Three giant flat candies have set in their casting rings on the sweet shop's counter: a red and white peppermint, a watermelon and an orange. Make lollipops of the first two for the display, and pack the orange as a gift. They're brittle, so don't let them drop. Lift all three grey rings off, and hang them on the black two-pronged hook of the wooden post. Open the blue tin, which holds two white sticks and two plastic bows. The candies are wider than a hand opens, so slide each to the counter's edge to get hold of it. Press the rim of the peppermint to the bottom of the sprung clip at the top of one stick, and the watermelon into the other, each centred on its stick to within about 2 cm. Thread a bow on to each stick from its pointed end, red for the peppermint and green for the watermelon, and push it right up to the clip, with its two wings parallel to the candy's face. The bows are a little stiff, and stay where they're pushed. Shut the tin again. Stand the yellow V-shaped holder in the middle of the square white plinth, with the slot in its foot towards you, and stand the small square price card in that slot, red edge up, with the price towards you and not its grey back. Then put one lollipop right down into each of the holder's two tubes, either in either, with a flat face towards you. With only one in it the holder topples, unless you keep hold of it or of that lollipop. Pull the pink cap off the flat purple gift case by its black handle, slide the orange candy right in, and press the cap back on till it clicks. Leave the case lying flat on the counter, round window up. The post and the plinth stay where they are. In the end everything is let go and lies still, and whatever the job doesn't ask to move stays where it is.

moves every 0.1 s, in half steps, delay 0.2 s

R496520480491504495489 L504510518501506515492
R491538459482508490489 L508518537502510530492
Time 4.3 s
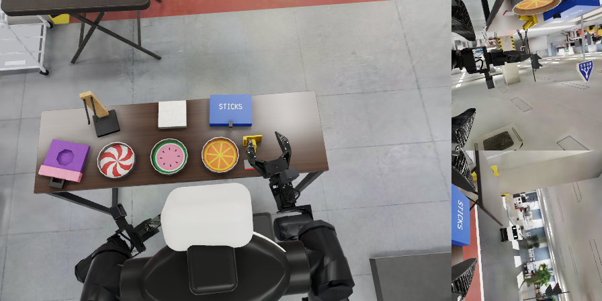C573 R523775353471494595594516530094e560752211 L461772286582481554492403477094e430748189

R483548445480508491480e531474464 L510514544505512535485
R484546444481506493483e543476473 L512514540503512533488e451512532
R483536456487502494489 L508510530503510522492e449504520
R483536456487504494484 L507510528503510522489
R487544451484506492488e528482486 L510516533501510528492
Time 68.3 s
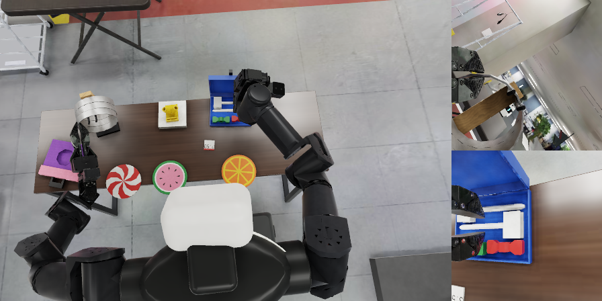C573 R501803385478597508499508400022e549729303 L362776358480479596581552529012e378735240

hold
hold
hold
hold
L510500476499502502500
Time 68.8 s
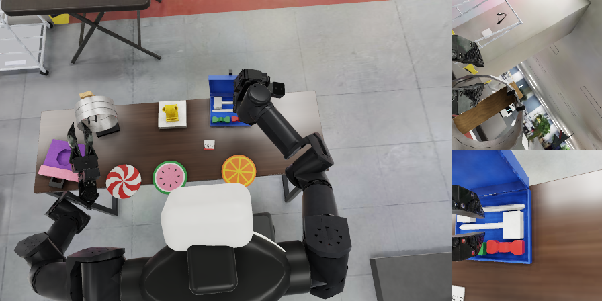C573 R501803385478597508499508400022e549729303 L362775358480478596581552529026e378734239

L518500453499502504500
L533512454493506519500
L550520466489512532500
L556518479490512535505
L556516484490512535505
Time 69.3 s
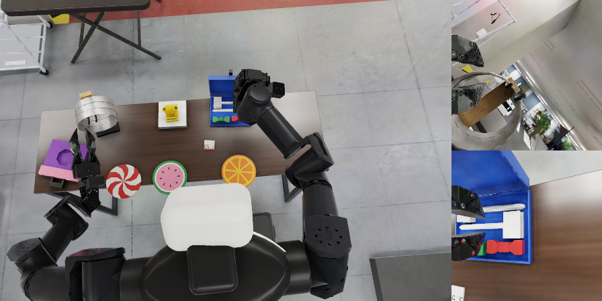C573 R501803385478597508499508400022e549729303 L368776352485479596576560525026e374731236

L562516487490514535506
L559516489492512535500
L558518491493512533500e492488487
L560518493491514533500
L555516494490512535505
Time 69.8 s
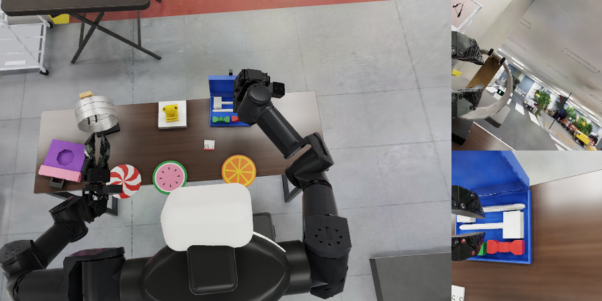C573 R501803385478597508499508400022e549729303 L383780349502484599554583512032e370725233

L557514494492512535505
L561518494493512533506
L559518495490512535500
L561514496490512535505
L561514496493512533500
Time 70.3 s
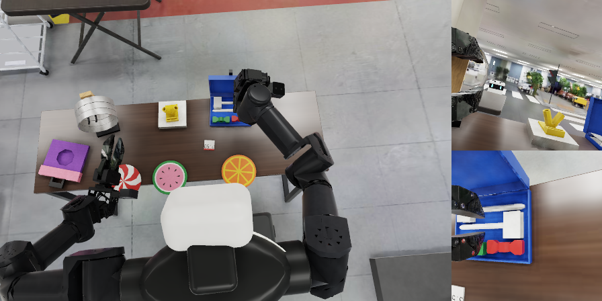C573 R501803385478597508499508400022e549729303 L398784348516495599525597501038e368721231

L561516496493514533500
L559516495490514535500
L558514497492512535505
L559514495493512533500
L561518496491512533506
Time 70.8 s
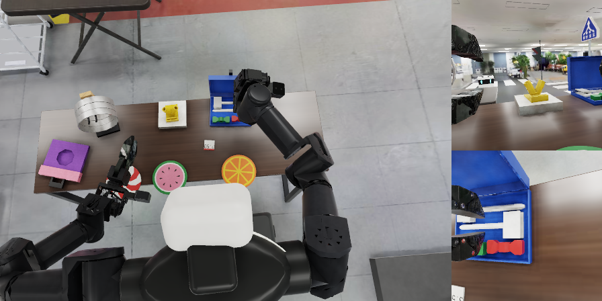C573 R501803385478597508499508400022e549729303 L411788348525508596495600493041e367720232

L561516496490512535500
L563514496493512533500e509518503
L563516496493512533500e513520506
L558518497493512533500
L560516498493512533500
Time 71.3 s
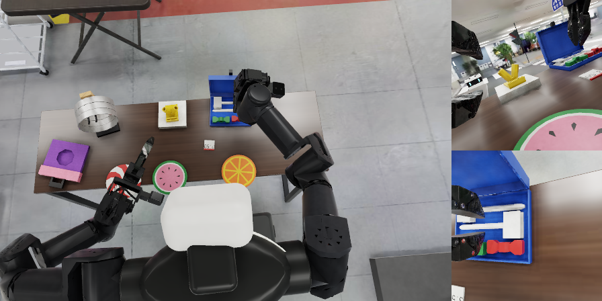C573 R501803385478597508499508400022e549729303 L426792348530525592461591488048e368722233

L560514498493512533500
L563514496493512533500
L560516498492512535500
L560514498491514533500
L559512499493514533500
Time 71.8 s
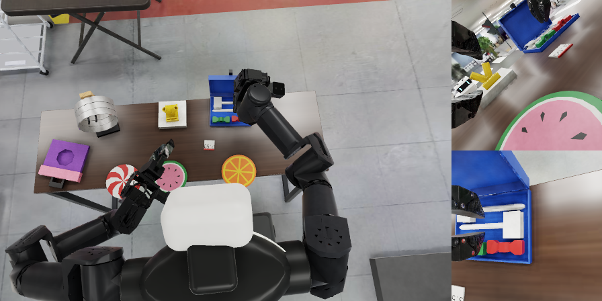C573 R501803385478597508499508400022e549729303 L442797347528543586430571487048e372727239

L559512501492512535500
L562514498493512533500
L561510500493512533500e535526540
L558516497492512535500
L556510503495512532500
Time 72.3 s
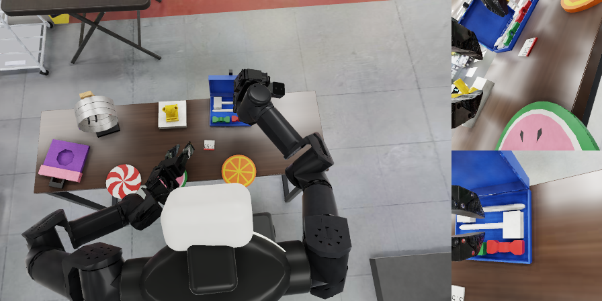C573 R501803385478597508499508400022e549729303 L457801347521558579410543492048e378731249

L533506503498508518500
L528508499496506518500
L527516497494506523500
L539508499495508520500
L521508501497504514500
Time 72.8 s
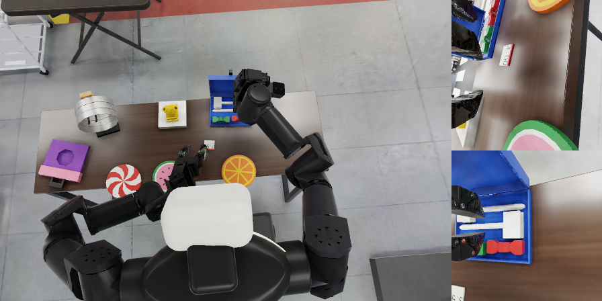C573 R501803385478597508499508400022e549729303 L468804346512566574402521498048e386736258

L515506499496504511500
L514508496496504511500
L515506499498504512500
L511510498496504511500
L511508498497504509500
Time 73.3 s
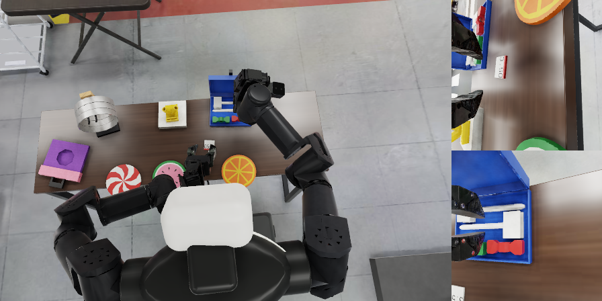C573 R501803385478597508499508400022e549729303 L474805346507569572400508502048e393737265

L511508498497502509500
L512508496497502509500
L507506498
L499504497
L497506497
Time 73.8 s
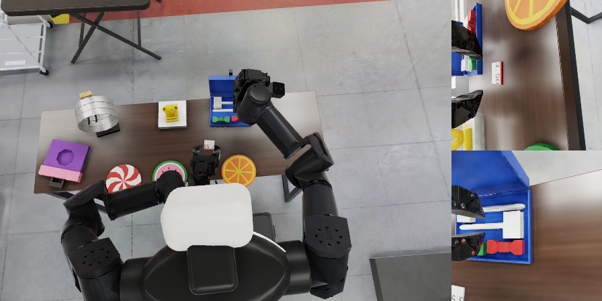C573 R501803385478597508499508400022e549729303 L477806346503570571400501504048e397738269

L497506497
L497506497
L497506497
L497504497
hold
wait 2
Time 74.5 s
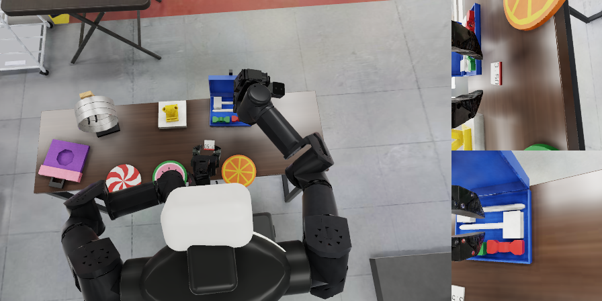C573 R501803385478597508499508400022e549729303 L477806346503571571400500504048e398738269

hold
L501508503
L502514505
L506518506
L507516505
L507516505
L505514504
L505514504
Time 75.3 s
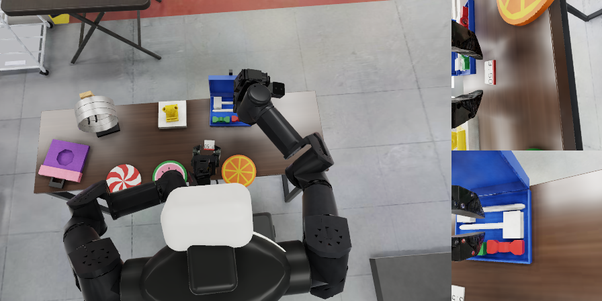C573 R501803385478597508499508400022e549729303 L477810347502571570400500504048e399739269

L504512501
L504510501
L503512503
L505512504
L506506502500498500460
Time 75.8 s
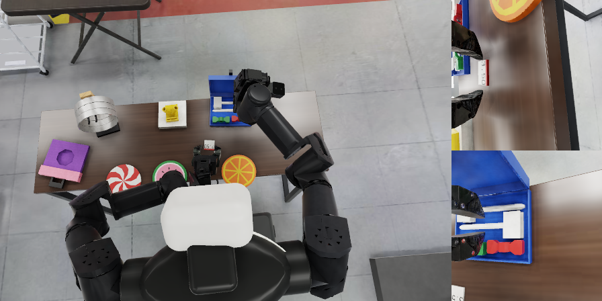C573 R501803385478597508499508400022e549729303 L477813348502571570400500504048e400740269

L504502499500500500460
L499504497500500500460
L497504497500500500462
L497504497500500500462
L499504497500500500462
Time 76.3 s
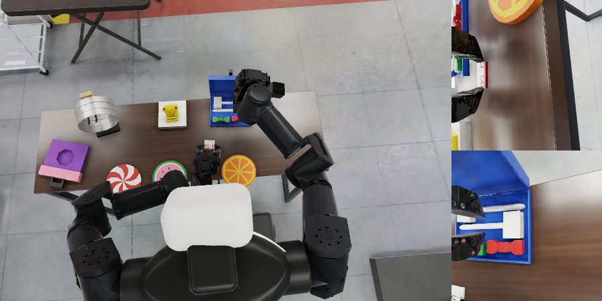C573 R501803385478597508499508400022e549729303 L478814349503571571400500504039e401740269

L499504497
L499504497
L499504497
L499504497
L499504497
L499504497
L499504497
L499504497
R496516501 L499486497498498493490
R490532503499498502500 L499470497499496485490
R489534501 L501462503499490472490
R494528500497500503500 L504464508497488465490
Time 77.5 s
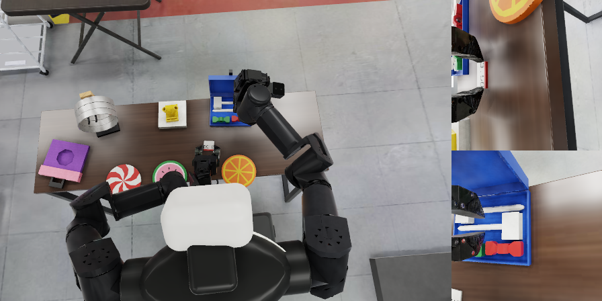C573 R501804385478597509499509400022e549729303 L477814348503571570400501503039e400740269

R493522502e492486510 L500468506495486465490
R495520502e492486510 L499466508495484465490
R501514504501500496477 L499468508493482464490
R498514499500500500477 L497468509493480466490
R494508498500498500484 L497468509492480468490
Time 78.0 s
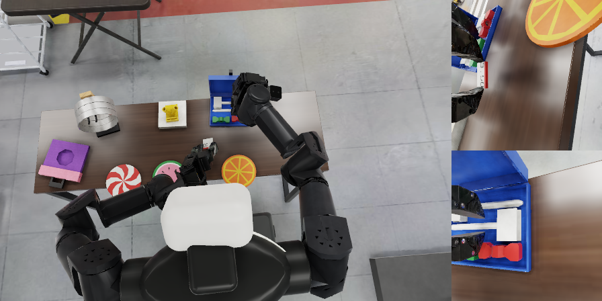C573 R499811386476597507499507400019e546727304 L477806348517572568406532489039e393739262

R499506497498500499491 L497466509492480468490
R499506497498500499491 L494468511492478470490
R499506496500500500491 L494468513492478470490
R501506496 L495468513492476470490
R499506496e505496504 L491468514491474471490
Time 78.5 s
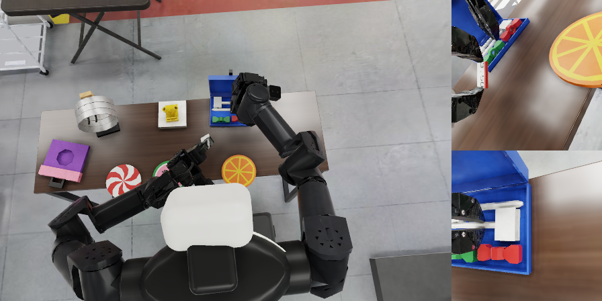C573 R499812386475597507500507400010e544726305 L475800350524572565422555469039e390740257

R499506496 L494470511491476471490
R503506497 L494470513491474471490
R501506496 L493470514492474474490
R502506494 L493470514492474474490
R502506494 L491472514490472473490
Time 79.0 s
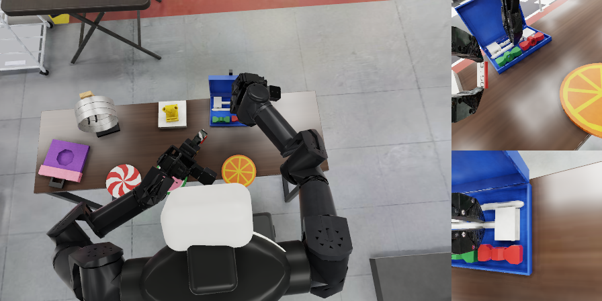C573 R498812386475597508500508400010e545726305 L471795352527572564447567447039e390742253

R501506496 L488474515492472474490
R501506496 L488476515492472474490
R502506494 L488478515492470474490
R502506494 L488478517492470474490e532524486
R501506496 L486480516491470476490
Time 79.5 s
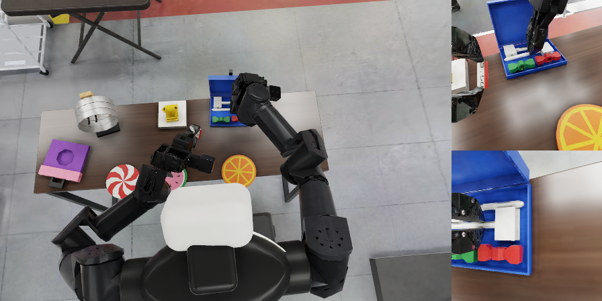C573 R498812386475597508500508400010e545726305 L467791355527572564479569431039e394746249

R501506496 L481482519493470477490
R501506496 L485482518493470477490
R501506496 L481488519493468477490
R501506496 L483488518496468475490
R501506496 L481492519495468477490
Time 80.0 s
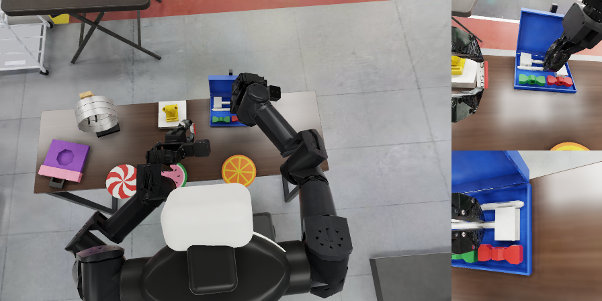C573 R498812386475597508500508400010e545726305 L463789358524572565513564424039e402751247

R501506496 L481496517493468477490
R501506496 L481496519495468477490
R501506496 L479500518495468479490
R502506494 L479502518495468479490
R501506496 L479502518497466478490
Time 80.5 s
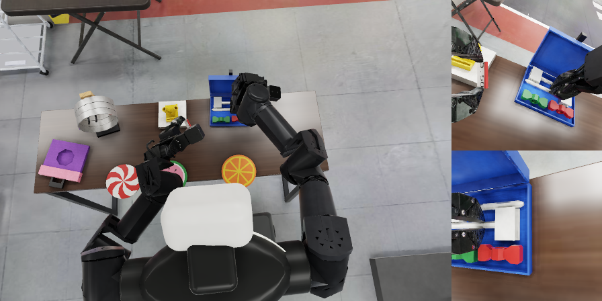C573 R498812386475597507500508400010e545726305 L458788361520572567543555428039e411755246

R501506496 L480504516497466478490
R502506494 L480506514495466477490e537504509
R502506494 L480504516497466478490e537502511
R501506496 L478500520498466480490
R501506496 L481504517499466478490
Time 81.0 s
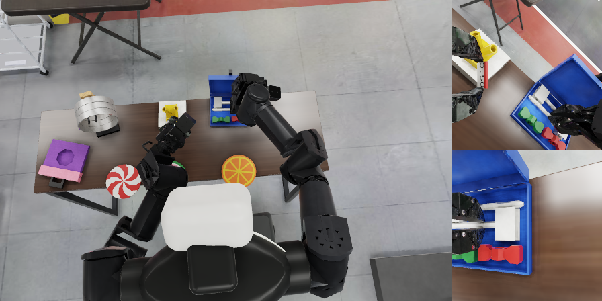C573 R498812386475597508500508400010e545726305 L453791364514572568571540443039e423757246

R501506496 L480510514499466478490
R501506496 L479512512496464480490e530498510
R501506496 L479510512496464480490e502496518
R502506494 L479500518501466479490
R502506494 L474500519503466480490
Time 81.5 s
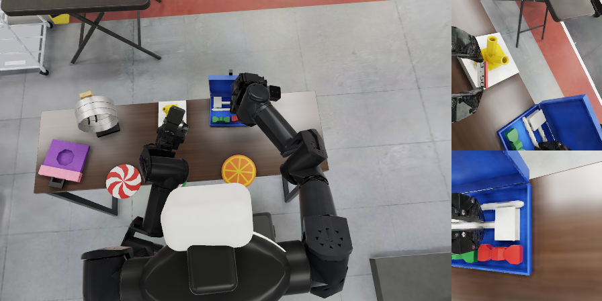C573 R498812386475597507500508400010e545726305 L448795368504572569593523470039e435758247

R501506496 L483498511502480488490
R501506496 L486498510501482490490
R503506497 L485500512502478488490e491498507
R503506497 L483502511500478487490
R502506494 L480502510501478490490
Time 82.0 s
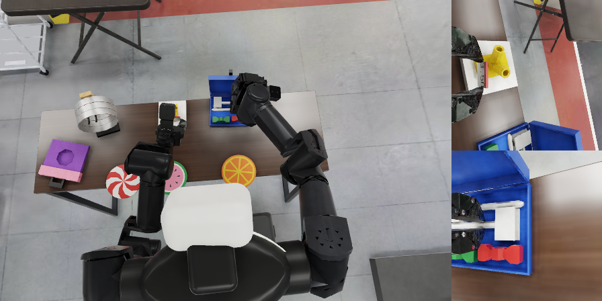C573 R498812386475597508500508400010e545726305 L445796370498571570599512491039e434757249

R502506494 L485498512501480490490
R501506496 L486500510501480490490
R501506496 L488498511501484492490
R503506497 L494498506501492496490
R503506497 L496494505
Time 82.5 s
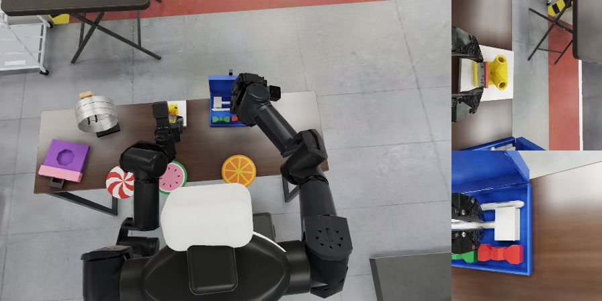C573 R498812386475597508500508400010e545726305 L441798372491571570599501511039e433757249

R502506494 L499496502
R502506494 L499496502
R501506496 L499494504
R501506496 L499496502
R503506497 L499496502
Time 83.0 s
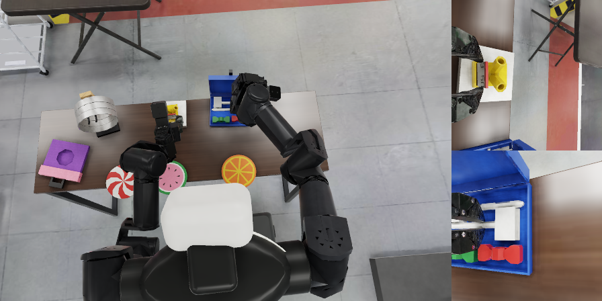C573 R498812386475597508500508400010e545726305 L441798373491571570599500513039e433757250

R503506497
R503506497
R502506494
R502506494 L497502501
R501506496 L497508503
R501506496 L497512501
R503506497 L498514499e464498500
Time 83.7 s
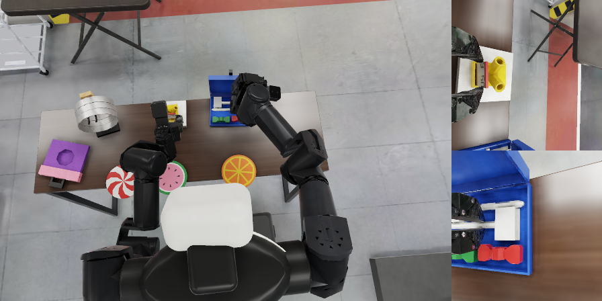C573 R498812386475597508500508400010e545726305 L441797373490571570599500513039e432757250

R503506497 L501514498e458498500
R503506497 L497518497
R504506495 L504512499
R504506495 L503514499
R501506496 L501516498e464496500
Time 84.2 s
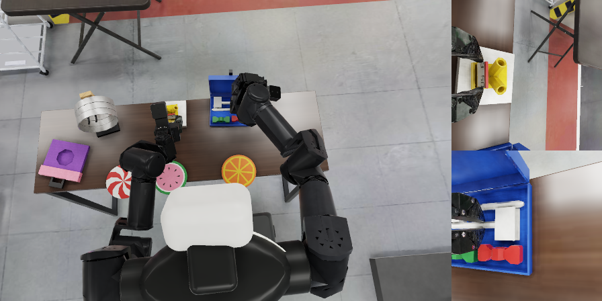C573 R498812386475597507500508400010e545726305 L440800373490571570599500514039e427757250

R501506496 L499516496e457494502
R503506497 L498514495
R504506495 L503506499
R504506495 L503504499
R501506496
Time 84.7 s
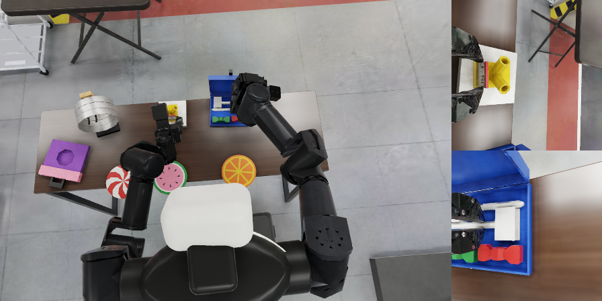C573 R498812386475597508500508400010e545726305 L440802373490571570599500513039e422756250

R501506496
R503506497
R504506495
R504506495
R501506496
R501506496
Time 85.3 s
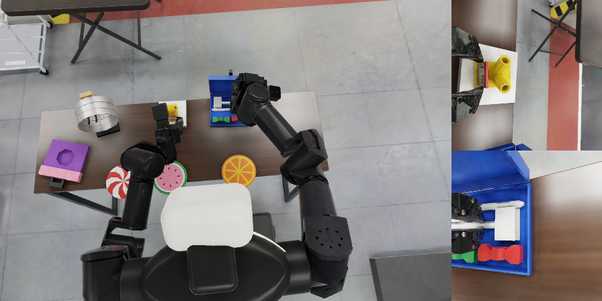C573 R498812386475597508500508400010e545726305 L441802373490571570599500513039e422756250

R504482495499498497491 L500500500500500500516
R504460495499496497491 L500500500500500500516
R499456504505480498491 L502482482500500500514
R496466505510466497491 L504462465502500501507e473500480
R500476500508462496491 L500450462509510511500e445496468
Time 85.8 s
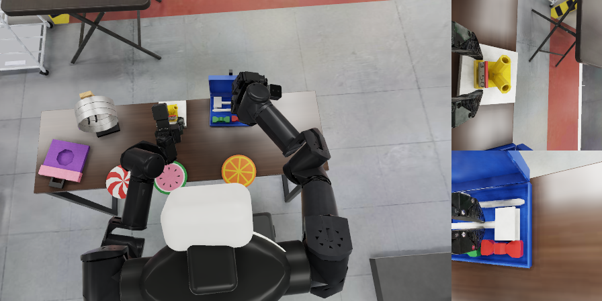C573 R499810385476597506501506400010e547726305 L441802373490571570599500513047e422756250

R501478498508462496491 L498452463515520524500
R499478497508462494491 L500456458518522527500
R499478496508462494491 L499460453518522527500
R498478495508462494491 L495468447518524527494
R501478496508462494491 L494472443518524527494
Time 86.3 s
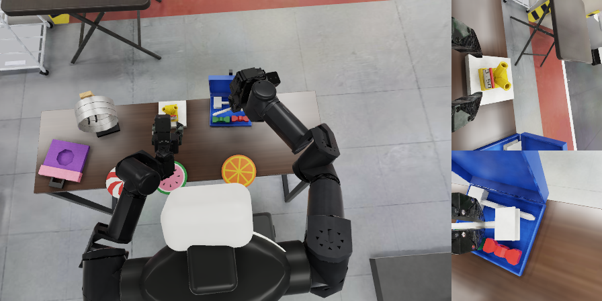C573 R498803383478598504537512408010e554723306 L440790363489561579599515502054e409754241

R498480493508462496491 L492484438516522527493
R500480494508462496491 L494488437516522527495
R501482492508462494491 L491498433515524529495
R501482492508462494491 L494504432516524527500
R501484490508462494491 L491514433516522527500
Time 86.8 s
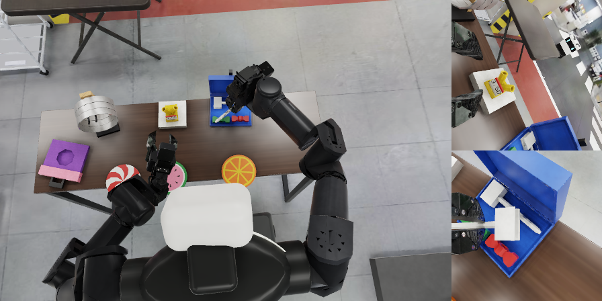C573 R498800381480598503564515425010e557720307 L437783351492545589592538489047e391747228

R501484490508464494491e513474511 L494518432514522528500
R501486490508464496491e511472512 L489526433514522528495
R501484490508460494491 L488526437515522529495
R501486490508462494491 L486534436515522529494
R499488489508464496491 L489532439514522528500
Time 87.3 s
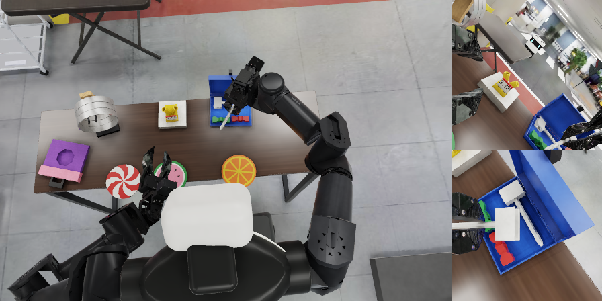C573 R498797376484599503588516456010e560715310 L435784335502527596575564480042e375731218

R500490487508462496491 L487536440514522528500
R502490488508462494491 L490534444516522527500e493486483
R499490489508464494491 L488540443515522529500e500492483
R498490489506462494491 L485538444516520527500
R496490486506462494491 L487538447516520527500
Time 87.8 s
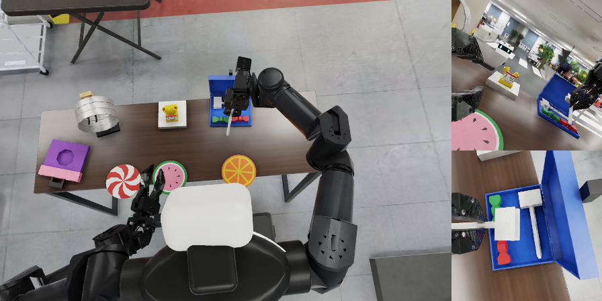C573 R498795372487599504599513489010e559711311 L432791321517514598552583479037e371724215

R496490488508462496491 L489540445515522529500
R496492486508462496491 L491538448517522529500
R495492483506462494491 L488538449518522527500
R493492485506462494491 L492534457516518522500
R493492485506462494491 L494528462512516521500
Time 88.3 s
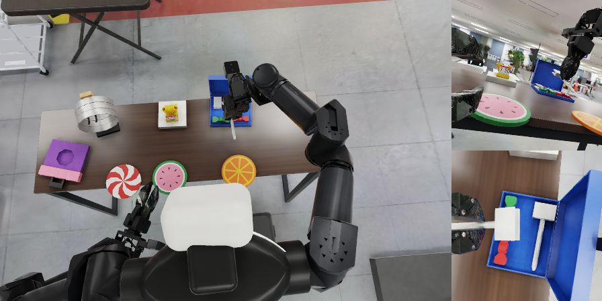C573 R498795368490599506597508524010e557707313 L429800307534504594525596487037e371724214

R494492485506462494491 L498520470511514517500
R493494483506460494491 L495518473510512514500
R493494483506460494491 L497514478508510513500
R491494482505460493491 L500512481507508511500
R491494482505462493491 L500508483507508509500
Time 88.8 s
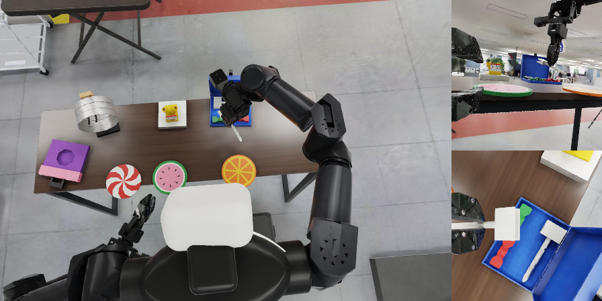C573 R498795364494599508585501553010e555704314 L427805299545501589509599494037e372726214

R491494482505462493491 L500510483507508511500
R493496483505460493491e497468508 L499506491504506508500
R491496482505460491491e497462508
R498496487508460490491
R495498483505462491491
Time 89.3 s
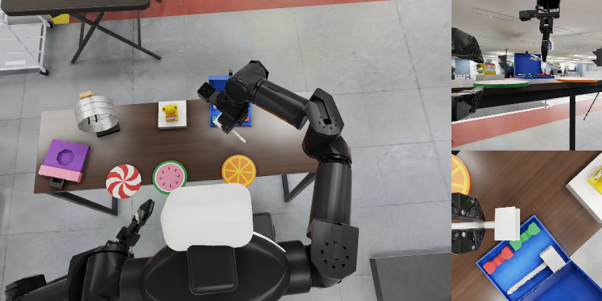C573 R497795358497599510559494581010e553699316 L427808295551501586500600499037e373726214

R495498479503462491491
R496498482504460489491e485458507
R494498481502460488491e481454506
R500496487505462487491
R499498485503462486491
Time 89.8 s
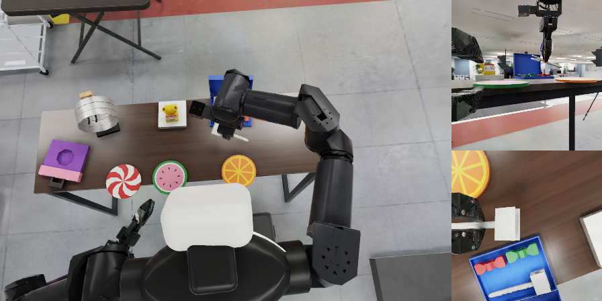C573 R496796354502599513527487595010e551692317 L427808295551501586500600499037e373726214

R496500480501462485491
R496500482501462485491
R498500482499462485491
R500500483497462484491
R499498485497464484491
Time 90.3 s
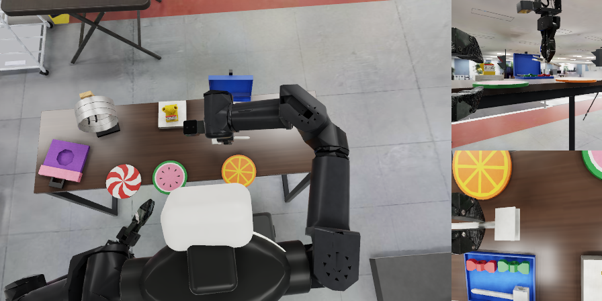C573 R496796349510598515492485599010e546685318 L427808295551501586500600499037e373726214

R501498492499478491491
R500498494499482491491
R501498492496476488491e485496499
R496498488495476490491e490500499
R497500484493480489491
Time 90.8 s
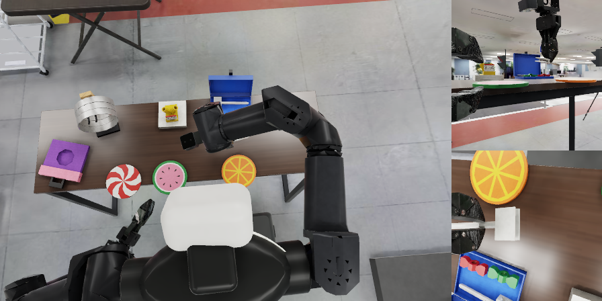C573 R497797346516597516470490595010e540679317 L427808295551501586500600499037e373726214

R497500484492476487491
R496496492495478490491
R501496498498490495491e502504501
Re509512503
R498500495
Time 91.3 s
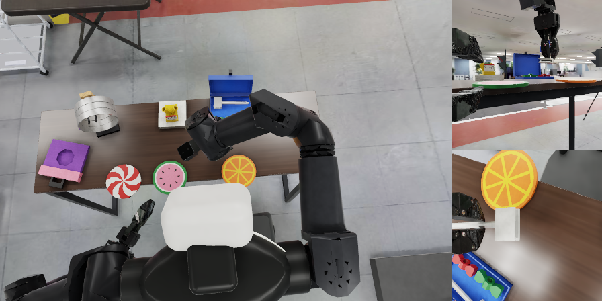C573 R496797343523596514450500586010e535677316 L427808295551501586500600499037e373726214

R496498499
R496498501
R496498501
hold
hold
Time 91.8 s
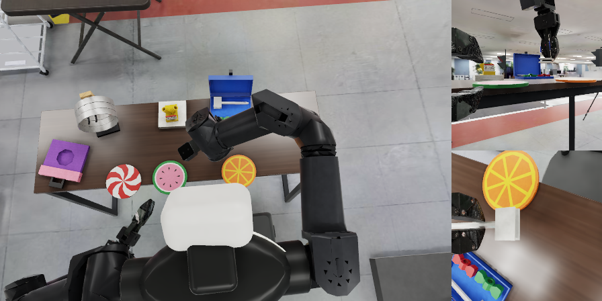C573 R497797343524596513449500586010e536678317 L427808295551501586500600499037e373726214

hold
L503506503
L506514508
L507518509
L507518509
L506518508
L506516508
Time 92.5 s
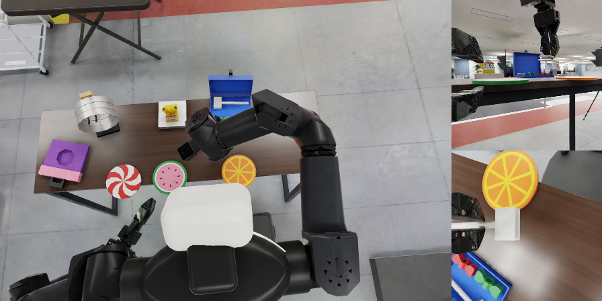C573 R496797343523596513449500586010e536678317 L427810296551500586500600500037e374729215

L509512511
L512506515
L514502515
L514502515
L514502515
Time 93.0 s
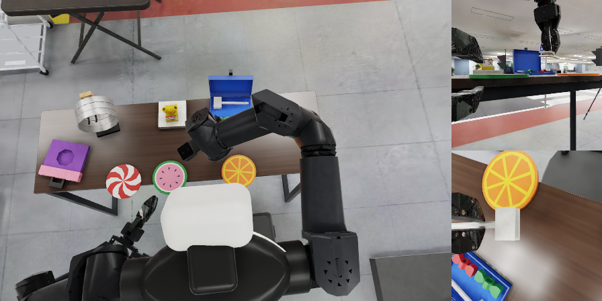C573 R496797343523596513449500586010e536678317 L429813299551501586499600500037e376732216

L513500517
L511500517
L510500514
L511500512
L511500512
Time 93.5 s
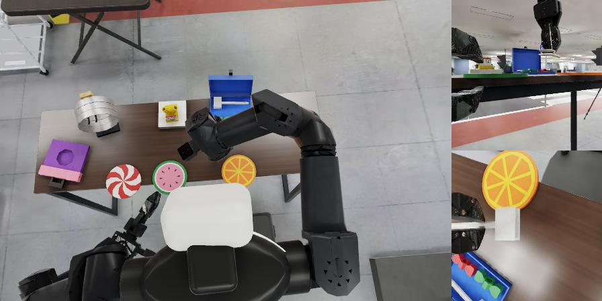C573 R496797343523596513449500586010e536678317 L431813303551501586499600499037e377733217

L510500514
L510500514
L507500509
L505500504501498498463
L504500501500498500463
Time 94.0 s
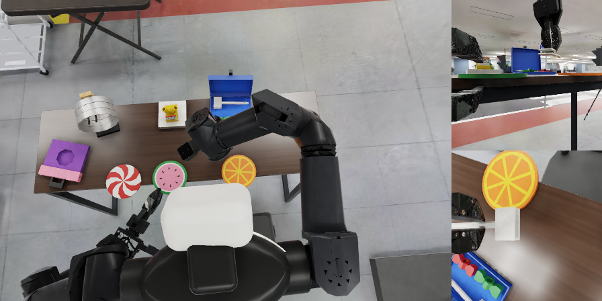C573 R496797343523596513449500586010e536678317 L433813306551501586500600499037e378734218

L502500501500500500472
L500500500500500500491
L498500499500500500494
L500500500500500500494
L500500500500500500494
